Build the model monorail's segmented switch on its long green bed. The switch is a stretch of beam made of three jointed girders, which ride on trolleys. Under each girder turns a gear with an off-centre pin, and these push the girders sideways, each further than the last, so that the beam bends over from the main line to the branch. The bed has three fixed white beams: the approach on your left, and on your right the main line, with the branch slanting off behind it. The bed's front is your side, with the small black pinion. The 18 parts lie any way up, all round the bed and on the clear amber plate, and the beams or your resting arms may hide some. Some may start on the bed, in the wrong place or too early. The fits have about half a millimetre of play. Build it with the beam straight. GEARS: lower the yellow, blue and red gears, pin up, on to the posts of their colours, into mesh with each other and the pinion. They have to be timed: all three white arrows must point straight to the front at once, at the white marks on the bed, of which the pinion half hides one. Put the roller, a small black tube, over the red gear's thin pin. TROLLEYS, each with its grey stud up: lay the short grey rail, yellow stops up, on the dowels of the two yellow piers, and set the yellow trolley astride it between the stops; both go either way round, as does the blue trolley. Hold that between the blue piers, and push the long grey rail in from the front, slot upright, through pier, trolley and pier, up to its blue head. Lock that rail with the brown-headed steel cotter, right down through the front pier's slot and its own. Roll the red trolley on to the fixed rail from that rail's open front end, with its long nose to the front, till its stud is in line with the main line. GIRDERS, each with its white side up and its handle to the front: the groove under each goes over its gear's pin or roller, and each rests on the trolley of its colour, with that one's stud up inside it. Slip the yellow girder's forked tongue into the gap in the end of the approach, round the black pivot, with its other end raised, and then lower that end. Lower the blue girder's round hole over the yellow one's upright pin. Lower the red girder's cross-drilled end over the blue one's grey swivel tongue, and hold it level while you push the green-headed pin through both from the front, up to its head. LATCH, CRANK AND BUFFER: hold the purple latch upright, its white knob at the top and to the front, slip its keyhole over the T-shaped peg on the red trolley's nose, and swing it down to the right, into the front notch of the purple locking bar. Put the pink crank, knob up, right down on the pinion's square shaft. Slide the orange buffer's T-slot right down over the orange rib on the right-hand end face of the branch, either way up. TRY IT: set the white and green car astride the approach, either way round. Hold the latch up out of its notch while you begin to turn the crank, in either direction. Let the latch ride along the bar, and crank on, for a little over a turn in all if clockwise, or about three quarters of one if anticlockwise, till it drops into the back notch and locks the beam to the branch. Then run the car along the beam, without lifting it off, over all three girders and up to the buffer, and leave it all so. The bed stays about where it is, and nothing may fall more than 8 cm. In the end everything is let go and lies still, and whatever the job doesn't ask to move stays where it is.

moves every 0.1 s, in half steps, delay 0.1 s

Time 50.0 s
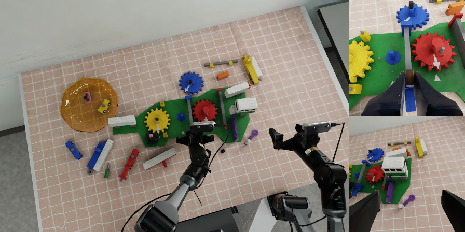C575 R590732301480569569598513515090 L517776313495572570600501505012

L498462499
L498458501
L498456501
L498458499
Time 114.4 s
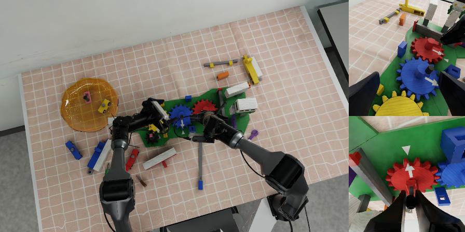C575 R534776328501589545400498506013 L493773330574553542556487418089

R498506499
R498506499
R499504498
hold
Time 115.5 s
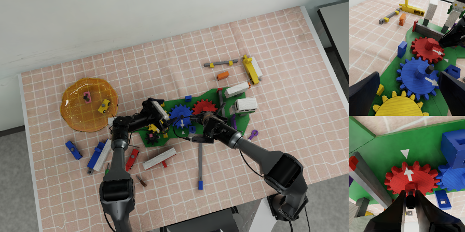C575 R534779328501589545400497507013 L493773330574553542556487418089

R497512497
R497510497
R497508497
R497508497
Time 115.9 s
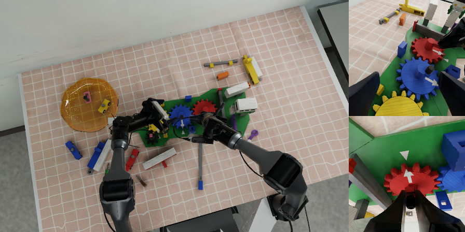C575 R534779328501589546400497507013 L493773330574553542556487418089

R497508497
R497508497
R497508497
R500500500500500500490
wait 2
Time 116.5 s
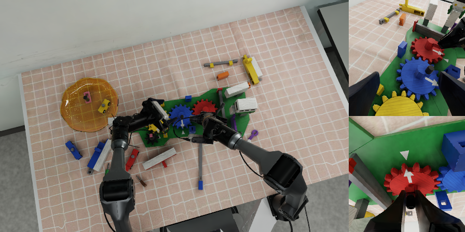C575 R534779328501589546400497507013 L493773330574553542556487418089

hold
R500500500500500500518 L480482490498494501500
R500500500500500500518 L462462481493488504500
R500502500500500500513 L436438462487478509500
L416420452484470512500
R497472489 L399414435482460514500
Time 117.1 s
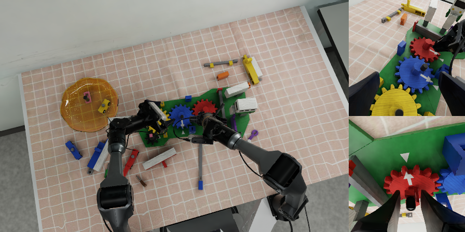C575 R534781328501589546400498507029 L489767326570557543561483422089

R496448476 L394414424479456515500
R502426486501520511500 L394420411479450515500
R508410502501538521500 L393426405481446516500
R510410523502556532512 L396434395486442515500
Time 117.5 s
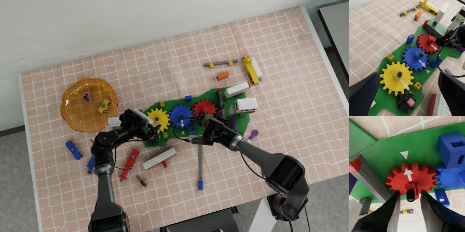C575 R534775326501589546401495511029 L473751313555567551578481441089

R519414538503566536512 L397440391488440513500
R523426546502572538506 L401448384491436512500
R525436546502572540500 L402454380494432513500
R523450546502570540500 L409464378499430512500
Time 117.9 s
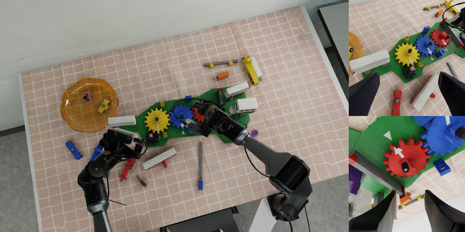C575 R537764332501588547414477545040 L459740294533574559594483470089

R523464546499570541500 L415470379501430511500
R522474547499570541500 L424478390506434510500
R524484550499570541500 L432484399508440508500
R524488550499570541500 L442488416510448509500
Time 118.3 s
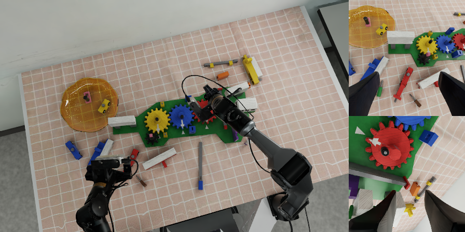C575 R541760340501588547449460576040 L447735271503575567599488509089

R526488550499570541500 L451492429510454509500
R526486550499568543500 L459494445509464506500
R525484552501568544500 L466494456509470506500
R527484553503568544500 L476496475507482506500
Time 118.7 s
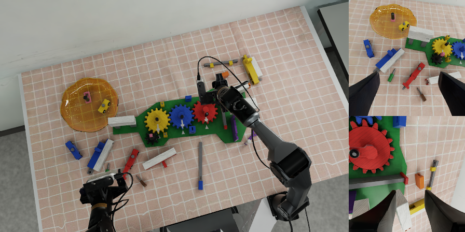C575 R546760348500589546492454588040 L442734261487572568595489529089

R527482555503568544500 L482496489505490505500
R528480557503568544500 L484496498503494505500
R528480557504568547500 L486496498503496505500
R530484556504568547500 L488496499503496505500
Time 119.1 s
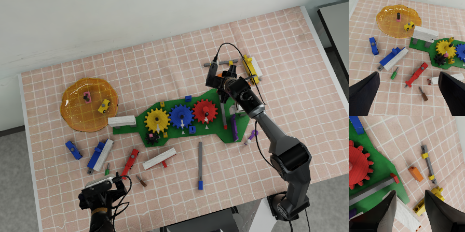C575 R550760355500589547531456584040 L441734260485572568594489532089

R532488558504568547500 L487496501503496505500
R532504567506566545500 L490496499503496503500
R530518572506566545500 L494496500
R529542576506564545500
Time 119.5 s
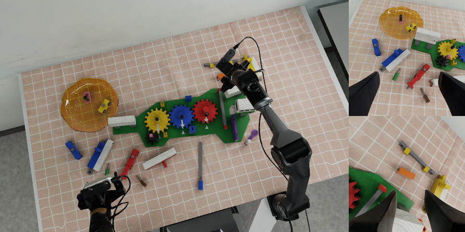C575 R555762363498588548569467564040 L440734260483571568594491533089

R529558578506562545500
R526564573507554541500
R523564568508548538500
R519552559510540532500
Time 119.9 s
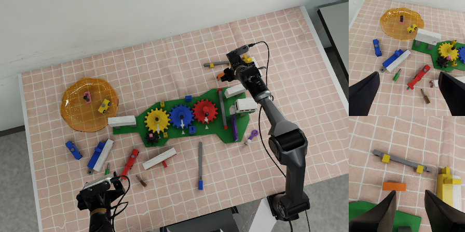C575 R560777375497587550594485532040 L440733260482571569594490534089

R515542552511536528500
R512526540510528523500
R510516534509522519500
R508500525508512510500
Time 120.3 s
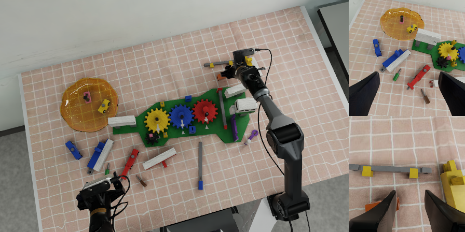C575 R563786381495585552599497514040 L440733260482571569594490534089

R504490518507504506500
R499484512506500502500
R497480512506500502500
R497480512506500502500
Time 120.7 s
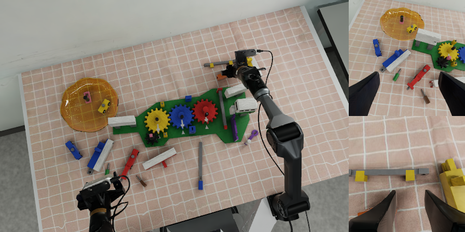C575 R563787382495585553599499511040 L440733260482571569594490534089

R497480512506500502500
R498486508
R498490506
R499492504
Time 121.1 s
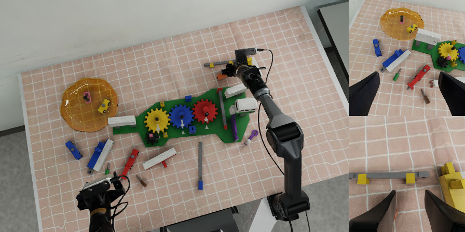C575 R563786383495584554599499511040 L440733260482571569594490534089

R499494502
hold
hold
R502508509
R503518519502500501500
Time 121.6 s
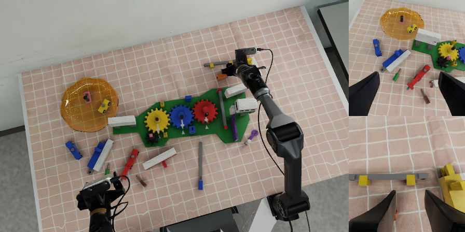C575 R563786384494584555599499511040 L440733260482571569594490534089

R501528525
R502540523
R502538517
R500532515
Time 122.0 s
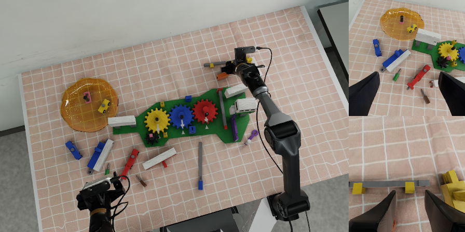C575 R563789387494583556599499511040 L440733260482571569594490534089

R499522510
R498516506
R499512502
R500510500
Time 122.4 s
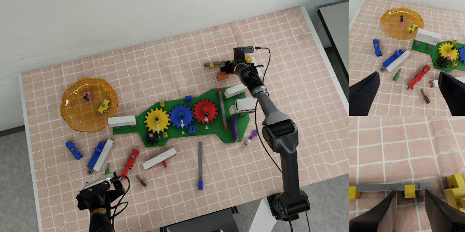C575 R563792389494583556599499511040 L440733260482571569594490534089

R501510498
R502510499
R501510496
R501510496
R501508496498500499460
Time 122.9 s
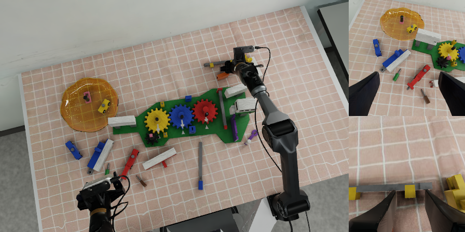C575 R563792390494582556599500511040 L440733260482571569594490534089

R501508496498500499460
R501506496498500499475
R501504498498500499487
R501504498498500499487
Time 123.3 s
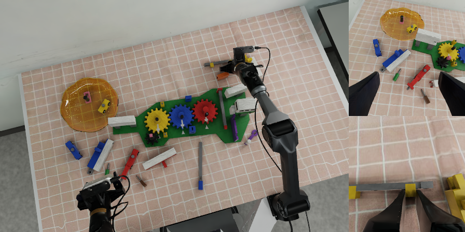C575 R563792389494583556599499511015 L440733260482571569594490534089

R502504499498500499487
R501504498
hold
hold
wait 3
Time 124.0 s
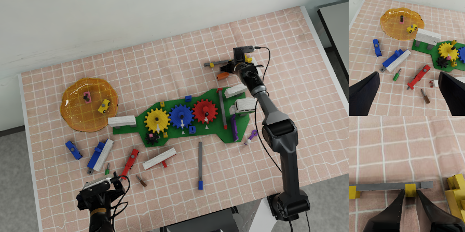C575 R563792389494583556599499511015 L440733260482571569594490534089

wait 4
R500500500500500500514
R500498500500500500510
R500498500500500500506
R499490504
R498492506
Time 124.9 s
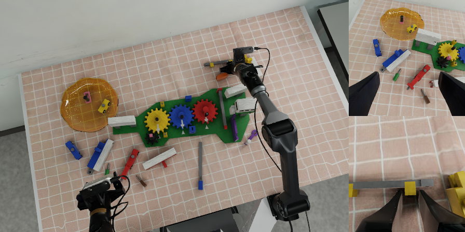C575 R563794389495584555599499511024 L440733260482571569594490534089

R498494508
R498494508
R498494506
R499494504
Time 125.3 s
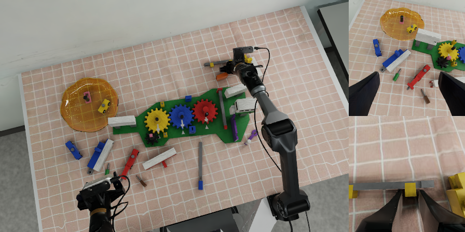C575 R563794389494583555599499511024 L440733260482571569594490534089

R499494504
R499494504502500501477
R499494504502500501477
R499496502502500501486
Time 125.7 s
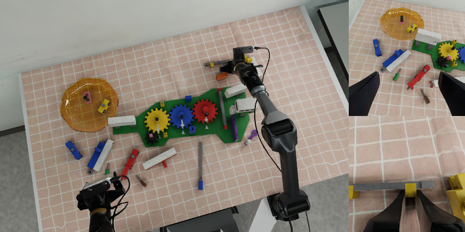C575 R563794390494583555599499511015 L440733260482571569594490534089

R499496504502500501487
R499496502502500501487
R499496502
R499496502
R499496502
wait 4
R500470500 L506488508499510510460
R501444498 L512474518501520521460
R467420475498498506490 L523450531500534537460
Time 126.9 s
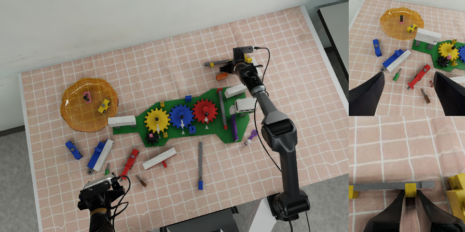C575 R563793389495583555599499511015 L440733260482571569594492532065

R436398452497496512490 L530432543503544549479
R408394425494494515490 L538414550507550558492
R387404403491492518490 L546406554510554561500
R386418384487494519490 L558400555514554562500
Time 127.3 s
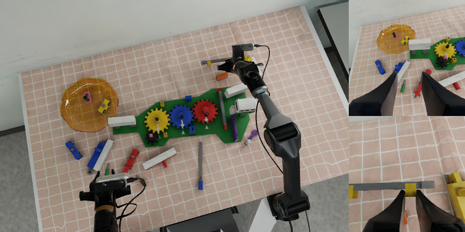C575 R555778383489583554599504512015 L445722265482563575598518509034

R395426376486494521490 L564394555516554562500
R406430371484496521490 L573398551518552563500
R416430367484496521490 L580402549520552563500
R426434360485496519490 L587438544516552564500
